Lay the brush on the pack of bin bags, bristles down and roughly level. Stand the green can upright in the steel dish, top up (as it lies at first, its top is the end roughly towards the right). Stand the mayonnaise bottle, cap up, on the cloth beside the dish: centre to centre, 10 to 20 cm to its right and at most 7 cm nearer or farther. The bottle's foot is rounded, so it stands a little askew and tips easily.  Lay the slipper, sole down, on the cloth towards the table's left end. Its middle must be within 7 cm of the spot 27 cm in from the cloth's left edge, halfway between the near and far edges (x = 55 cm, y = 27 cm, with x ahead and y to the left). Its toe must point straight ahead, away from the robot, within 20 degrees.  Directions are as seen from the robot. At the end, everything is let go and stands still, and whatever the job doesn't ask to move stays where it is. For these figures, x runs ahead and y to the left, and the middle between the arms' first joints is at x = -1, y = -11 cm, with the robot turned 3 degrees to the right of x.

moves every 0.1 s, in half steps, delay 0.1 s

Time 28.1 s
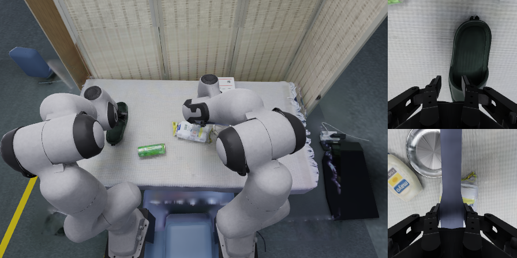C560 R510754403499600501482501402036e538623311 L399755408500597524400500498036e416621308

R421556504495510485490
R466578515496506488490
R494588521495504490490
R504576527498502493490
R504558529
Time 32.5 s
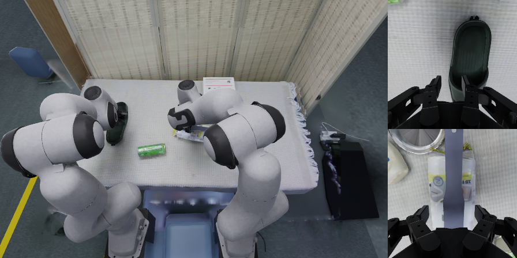C560 R497760404505600501479502402077e532628318 L399755408500597524400500498036e416621308

R611472584500458539500
R627510597497450546500
R627534610496446548500
R616544621493444551500
R606550630492442553500
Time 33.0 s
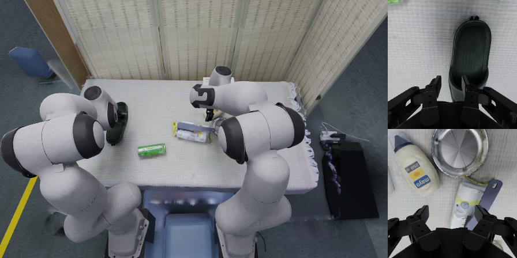C560 R520754418483598500503500400077e543628321 L399755408500597524400500498036e416621308

R597550637490442554500
R595552640487442555500
R586548637486448552500
R578546631487452551500
R544536607494466538500
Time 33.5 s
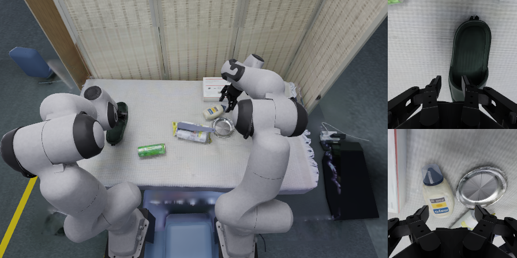C560 R543760434460589480535495406077e556644341 L399755408500597524400500498036e416621308

R518520591502478527500
R498502566506486517500
R487494538504490512500
R487494523503490510500
R492498514501492509500
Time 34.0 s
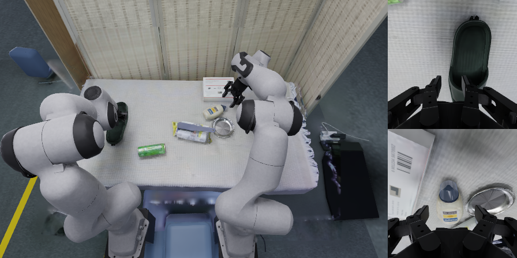C560 R548764444453584475544497410077e563661352 L399755408500597524400500498036e416621308

R499504514502494507500
R502504516504498506500
R501500513
R501494509
R500490504
